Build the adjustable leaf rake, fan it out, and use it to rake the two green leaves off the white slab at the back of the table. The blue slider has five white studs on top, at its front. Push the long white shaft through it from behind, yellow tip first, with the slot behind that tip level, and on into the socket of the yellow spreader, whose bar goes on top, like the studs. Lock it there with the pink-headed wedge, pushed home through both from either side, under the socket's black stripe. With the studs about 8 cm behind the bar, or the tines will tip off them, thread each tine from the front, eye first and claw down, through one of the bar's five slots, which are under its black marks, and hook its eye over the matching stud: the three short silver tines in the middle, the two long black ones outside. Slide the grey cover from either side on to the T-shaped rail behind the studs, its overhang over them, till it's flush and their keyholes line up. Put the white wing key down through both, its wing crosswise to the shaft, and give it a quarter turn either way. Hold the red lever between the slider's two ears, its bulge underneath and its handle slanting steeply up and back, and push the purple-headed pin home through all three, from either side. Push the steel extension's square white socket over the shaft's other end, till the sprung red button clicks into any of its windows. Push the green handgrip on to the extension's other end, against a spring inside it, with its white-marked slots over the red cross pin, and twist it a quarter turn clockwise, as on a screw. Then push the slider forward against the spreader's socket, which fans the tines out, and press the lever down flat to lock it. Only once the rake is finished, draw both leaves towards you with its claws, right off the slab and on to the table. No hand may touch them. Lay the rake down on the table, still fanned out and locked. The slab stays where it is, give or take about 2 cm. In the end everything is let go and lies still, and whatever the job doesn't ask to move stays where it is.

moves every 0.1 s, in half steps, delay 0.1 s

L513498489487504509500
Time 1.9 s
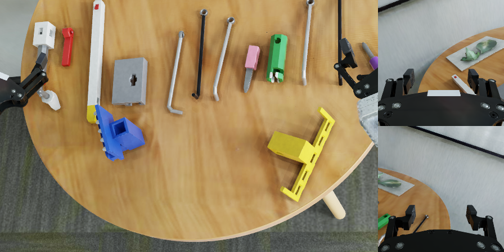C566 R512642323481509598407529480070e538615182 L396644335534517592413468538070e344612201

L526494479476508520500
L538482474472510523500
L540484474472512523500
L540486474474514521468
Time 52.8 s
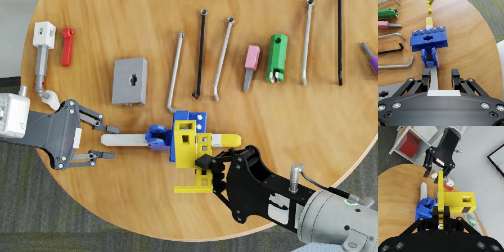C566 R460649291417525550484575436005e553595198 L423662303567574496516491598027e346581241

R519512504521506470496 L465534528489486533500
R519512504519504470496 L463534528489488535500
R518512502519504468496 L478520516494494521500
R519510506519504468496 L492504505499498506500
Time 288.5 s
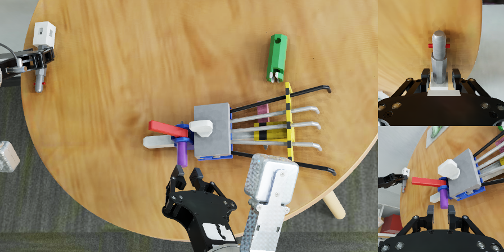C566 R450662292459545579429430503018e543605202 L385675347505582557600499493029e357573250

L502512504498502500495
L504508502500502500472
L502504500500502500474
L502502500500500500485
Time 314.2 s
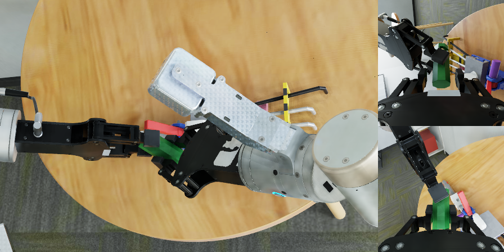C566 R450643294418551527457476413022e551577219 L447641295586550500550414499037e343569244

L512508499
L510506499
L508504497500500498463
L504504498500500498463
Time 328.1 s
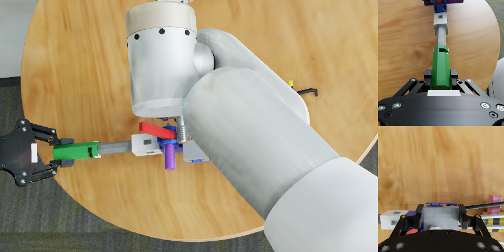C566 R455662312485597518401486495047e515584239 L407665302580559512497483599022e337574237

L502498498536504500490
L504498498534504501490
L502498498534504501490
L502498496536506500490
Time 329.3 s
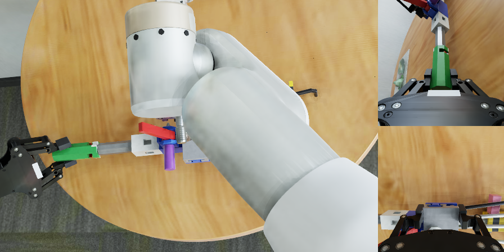C566 R455662311485597518401486495047e515584239 L407664302581537545508417555022e331577229

L502502498534504503490
L502502498534504503490
L502502498536504502490
L502504498536506502490
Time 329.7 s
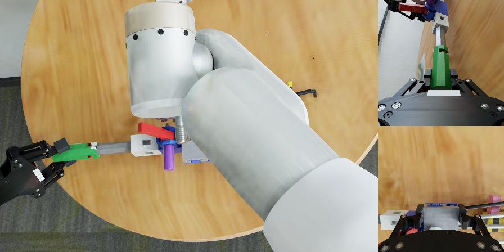C566 R455662311485597518401485495047e515584239 L407664302582526551511405531022e332581228

L502504498534506503490
L502504498534504503490
L504504498536504502490
L504506498536506502490
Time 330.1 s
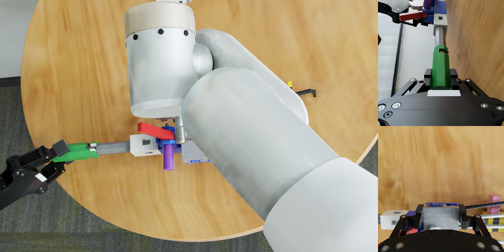C566 R454662311485597518401485495047e515584239 L407664302583513554513401504022e335586228

L502506500520504502490
L502506500
L502504498
L502504498
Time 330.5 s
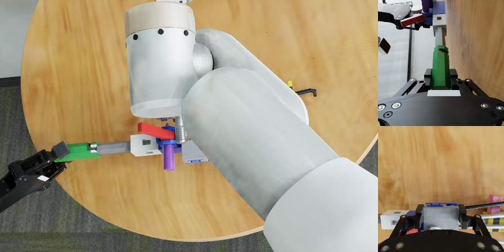C566 R455662311485597518401485495047e515584239 L407664302584509553513401495022e338589229

L502504498
L502504498
L502504498
L502502498
L496502498498500500490
L490500501
L490500501498500500522
L492500501498498500522
R504502502 L494500501500498500520
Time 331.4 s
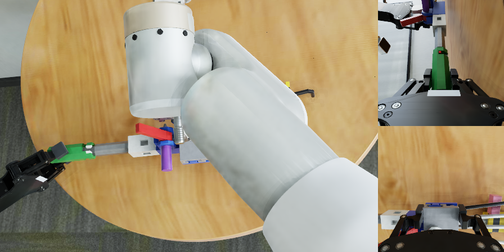C566 R453661311483597518401484495047e515584239 L406664302584509553513401497038e337589229

R512504503 L492500503500498502505
R512504503 L492500503488498501500
R510504503 L494500503476496500500
R510504503 L494496505470496499500
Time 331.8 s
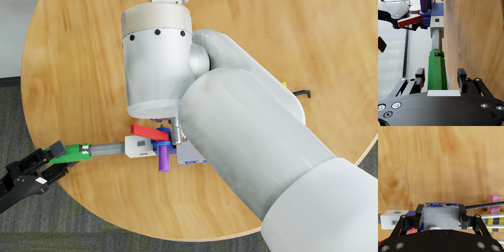C566 R453662311483597518401484495047e515584239 L406664302583514553513401506043e336587228

R510504503 L496496502466496497500
R510504501 L494496505466494499500
R510504501 L496496502466494499500
R508502501 L496494504466494497500
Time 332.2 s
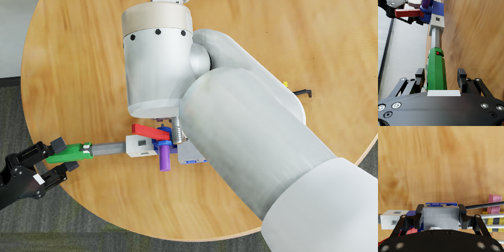C566 R453662311484597518401484495047e515584239 L406665301582527551511406532043e332582228

R508502501 L496494504466494497500
R508504501 L494494505466494499500
R508504501 L494494505466496499500
R508502501 L497494506466496497500
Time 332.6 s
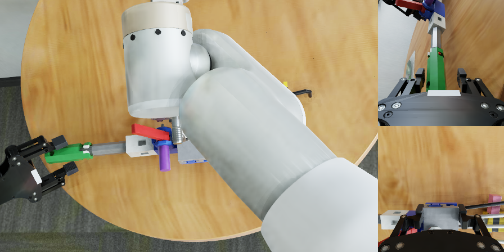C566 R453662311484597518401484495046e515584239 L406665301581539545508418556043e330578228

R508502501 L495496507466494499500e494492499
R508502501 L494498505466494499500e496492498
R508502501 L494494505466494497500
R508502501 L494498505466496499500
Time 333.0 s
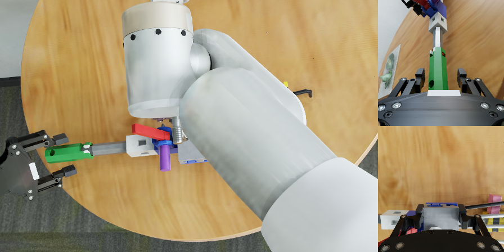C566 R453662311484597518401484495046e515584239 L406665301580548536504436576043e330576229

R506502499 L497498506466496499500
R506502499 L496500504468496499500
L494502505468494497500
R498506500501500494490 L492512505469496493500
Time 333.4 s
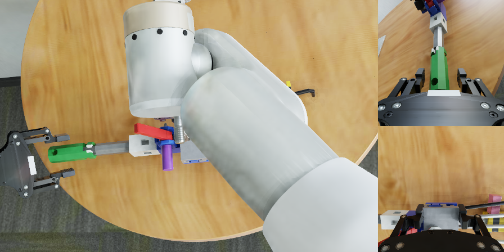C566 R454662311484597518401485495047e514584239 L406665301580554525501457590043e332575231

R496512500501500490490 L490520505473498491500
R492514499501500490490 L488528503473496491500
R492512499501500490490 L488528503473496489500
R494512501501500490490 L490526503475498490500
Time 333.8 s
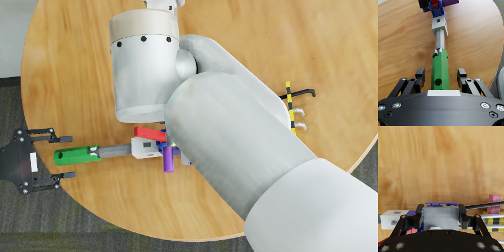C566 R454664311491598519400492495047e511584240 L406668301585551515497477597043e338580235

R494510501501500492490 L490524503479498494500
R496508500501500492490 L492516505481496496500
R496508500501500492490 L492516503481498496500
R494508501501500492490 L492516503481498494500
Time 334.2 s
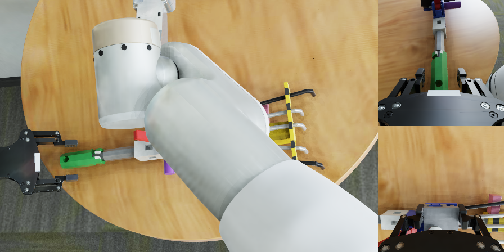C566 R453666311497598519400498495047e507585240 L405672300587548507496492600043e346587237

R496508500501500492490 L492518503481498496500
R498506500 L492514505488498499500
L493506507
L492502505
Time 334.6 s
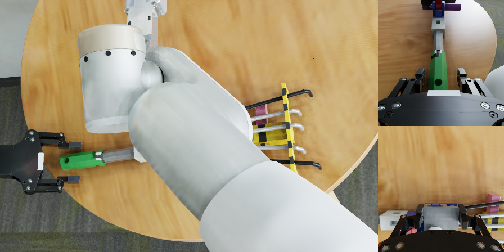C566 R452667311500598520400501495047e505585240 L405674301588547504496500600043e353592238

L494500501
hold
L496500502
L494502503
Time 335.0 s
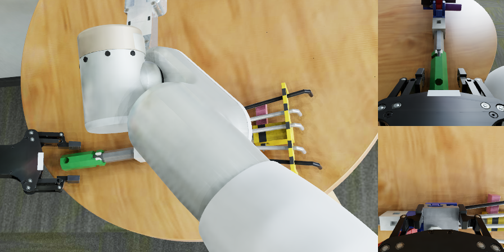C566 R452667311500598520400501495047e505585240 L405674300588547504496500600043e353592238

L496502502
L498500500
hold
L494500501
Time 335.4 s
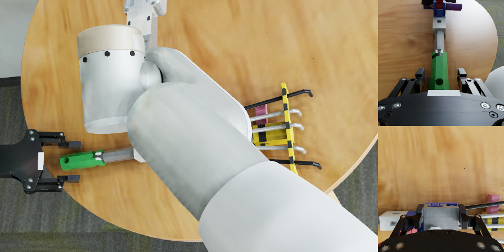C566 R452667311500598520400501495047e505585240 L405674300588547504496500600043e353592238

L492500503
L492500503
L496500502
L496500502
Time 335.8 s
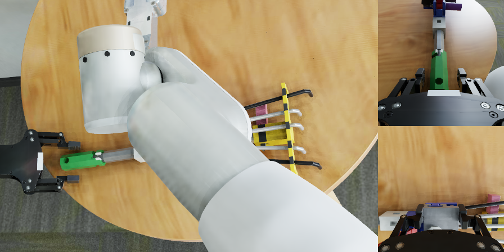C566 R452667311500598520400501495047e504585240 L405674300588547504495500600043e353592238

L496500502
hold
hold
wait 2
L500502502500500502487
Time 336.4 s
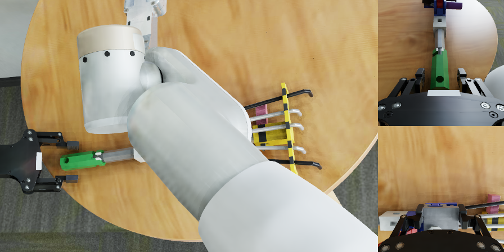C566 R452667311500598520400501495047e504585240 L404674301588547504495500600043e353592238

L502504502503500506487
L502504504503500508490
L500502502501502508500
L500500502500502504469
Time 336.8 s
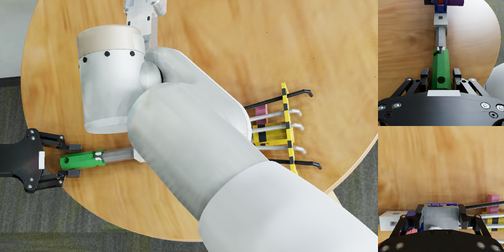C566 R452667311500598520400501495047e504585240 L405675301586551504496499600030e351590239

L498498500500500502470
L498500500500500500479
L498500500500500500479
L498500502502500500479
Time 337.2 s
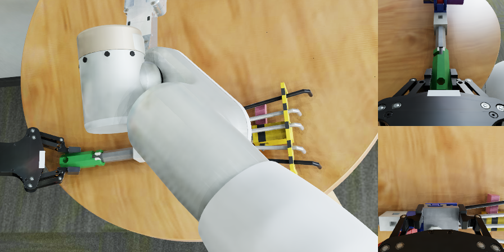C566 R452667311500598520400501495047e504585240 L405675301586552504496499600022e351590239

hold
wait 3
R506502499
R512502499
R516502500
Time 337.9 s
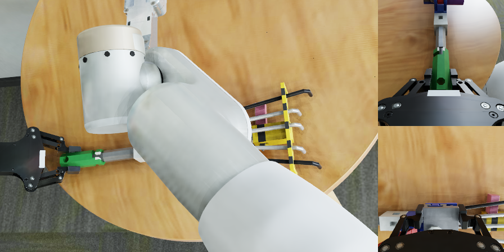C566 R452667311500598520400501495047e505585240 L405675301586551504496498600022e351590239

R518502500
R522502500
R522500500
R520500500
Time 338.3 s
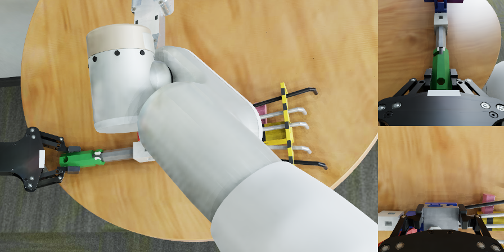C566 R455667311500598520400501495047e507585240 L405675301586551504496498600022e351590239

R520500502
R518500502
R520500502
R522500502
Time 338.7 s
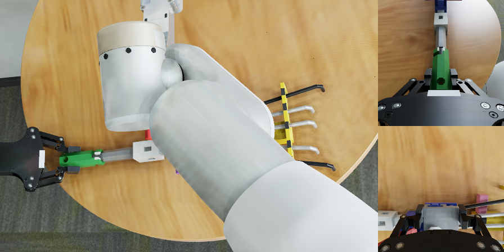C566 R457667312500598520400501495047e509585240 L405675301586551504496498600022e351590239

R518500500
R518500500
R518500500
R518500502
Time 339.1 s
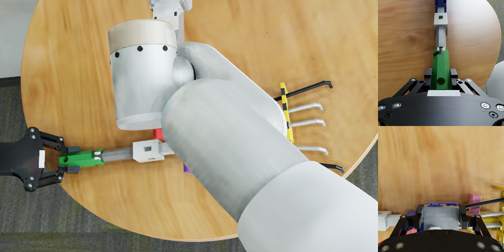C566 R460667312500598520400501495047e511585239 L405675301586552504496498600022e351590239

R518500502
R522500502
R522500502
R520500502
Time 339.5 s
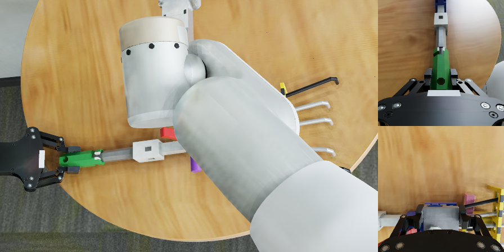C566 R462667312500598520400501495047e513584239 L405675301586552504496498600022e351590239

R520500500e514490501
R520498500e514490501
R522498502
R520498502
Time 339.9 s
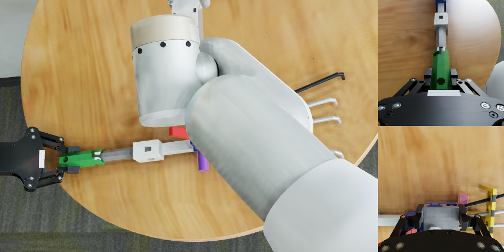C566 R465667312500598520400501495047e515583239 L405675301586552504496498600022e351590239

R518498502
R518498502
R520498502
R518498502
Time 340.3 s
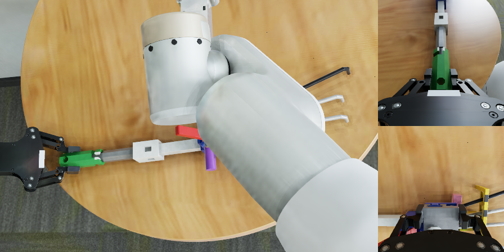C566 R468667312500598520400501495047e517583239 L405675301586552504496498600022e351590239

R518498502
R518498502
R518498502
R520498502
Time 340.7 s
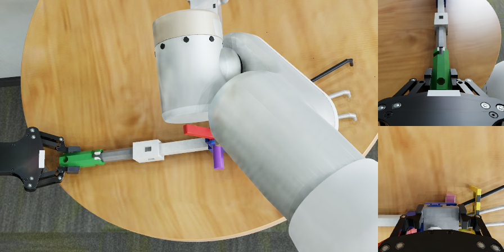C566 R470667312499598520400500495047e519583238 L405675301586552504496498600022e351590239

R522498502
R524498504
R500500500500500500490
R500500500
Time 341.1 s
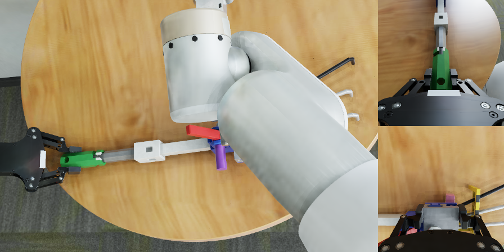C566 R470667312498598519400499495047e520583238 L405675301586551504496498600022e351590239

hold
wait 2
L498500500
hold
L500500500500500500516
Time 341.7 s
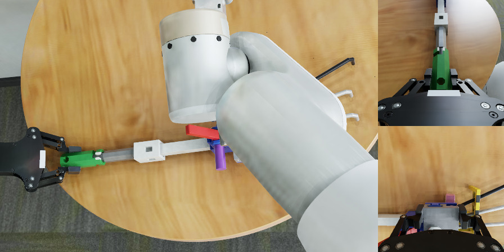C566 R470667312498598519400499495047e519583238 L405675301586551504496498600022e351590239

L500500500500500500516
L500500500500500500514
L504498498
L494470497
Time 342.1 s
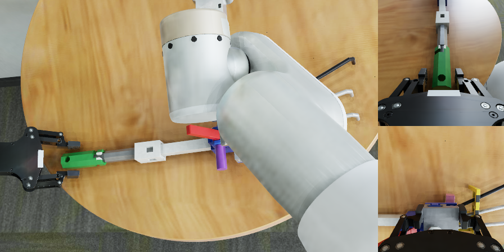C566 R471667312499598519400500495047e519583238 L404675302586552505495498600036e349588238

L483444496
L488450499
L530462499
L560464498
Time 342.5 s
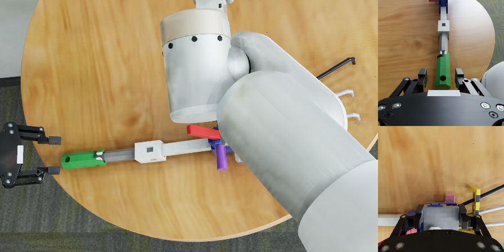C566 R471667312499598519400500495047e520583238 L402667302585552505495498600036e342582237

L572454499500502500500
L548470495
L552474495500504500464
L562476498498502500464
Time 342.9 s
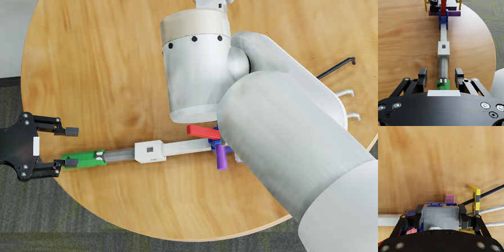C566 R471667312499598519400500495047e520583238 L412661302584553506494499600026e340577238

L578466498498502500475
L556478494500504500494
L558480494
L568482499
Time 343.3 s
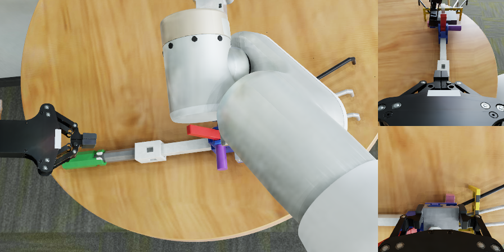C566 R471667312499598519400500495047e520583238 L422657303584554506494499600000e341575240

L586474497498504500500
L558480496
L558482496
L568486499500500502500
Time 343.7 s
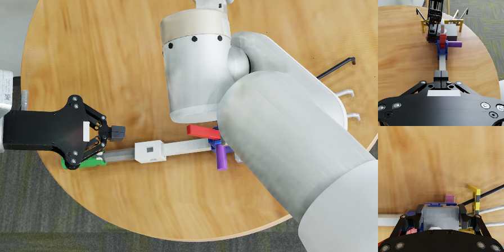C566 R471667312499598519400500495047e520583238 L433654303583555505494500600000e344574243

L582482496
L560484494
L548492495
L546498497
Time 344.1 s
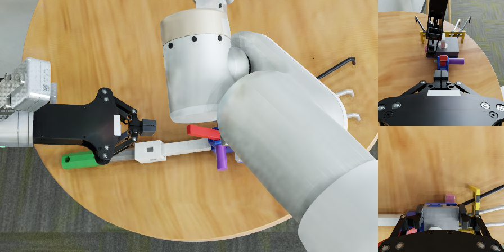C566 R471667312499598519400500495047e520583238 L445652303583556505494500600000e349574246

L546498497498502500500
L538498496
L532498497
L528496497e512512501
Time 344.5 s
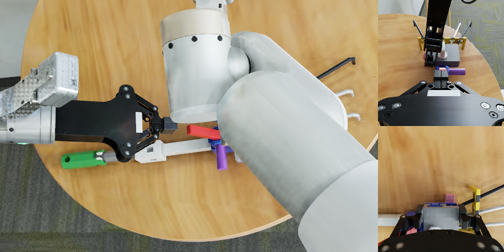C566 R471667312499598519400500495047e520583238 L451653303583556504494500600000e352575247

L524498498
L523498494
L523498494
L524498496
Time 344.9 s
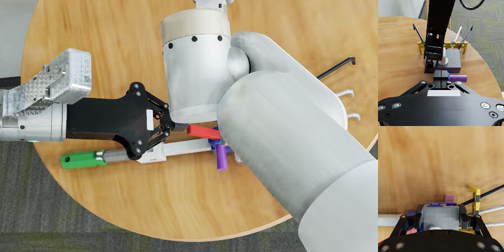C566 R471667312499598519400500495047e520583238 L454652304583556504494500600000e354576247

L518498494
L512500495
L508500495
L507498493
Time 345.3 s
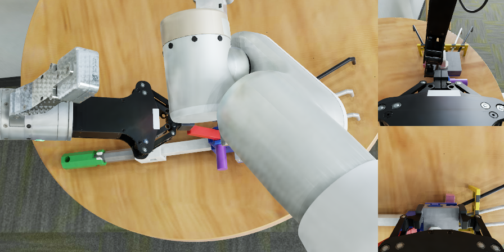C566 R471667312499598519400500495047e520583238 L456653304583556505494500600000e355577248

L509498493
L509498493
L508498495
L508498495
L507498493
L507498493
L507498493
L508498495
L508498495
L507498493
L509498493
L509498493
L507498493
L507498493
L507498493
L507498493
L507498493
L506498495
L506498497
L504498498
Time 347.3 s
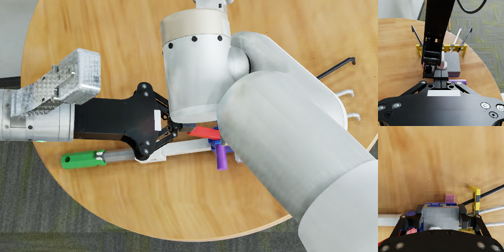C566 R471667312499598519400500495047e520583238 L456652303583556504495501600000e355577248

hold
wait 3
L500506500
L502512500
L502514500
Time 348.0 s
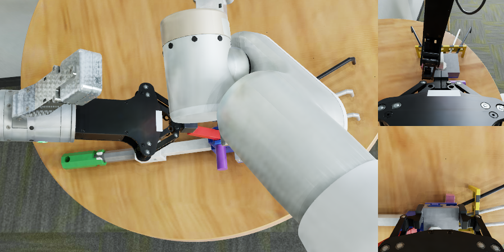C566 R471667312499598519400500495047e520583238 L457653303583556504495501600000e355577248

L500514500
L496516500
L496514496
L494512497
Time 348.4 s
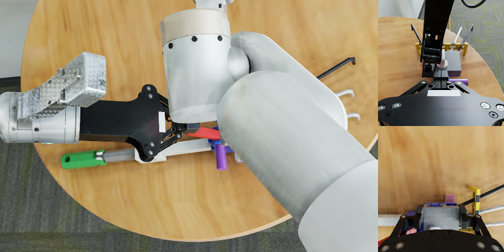C566 R471667312499598519400500495047e520583238 L457655303583555504495501600000e356578248

L490510497
L488510497
L486512497
L484514500
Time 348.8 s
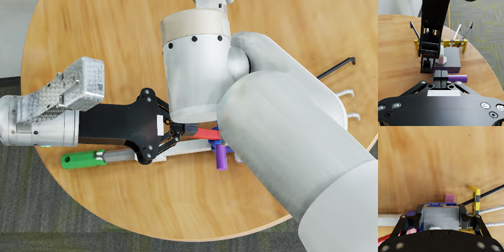C566 R471667312499598519400500495047e520583238 L455656303583555504495500600000e356579247

L486514499
L486516499
L486516499
L486516497
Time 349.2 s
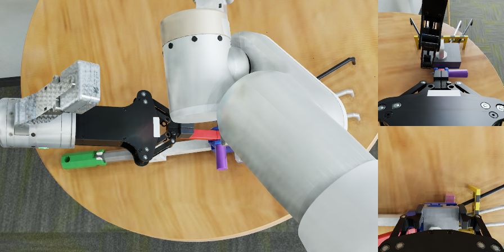C566 R471667312499598519400500495047e520583238 L453658303583555504495500600000e356580247

L488516497
L488518499
L490518499
L492516497
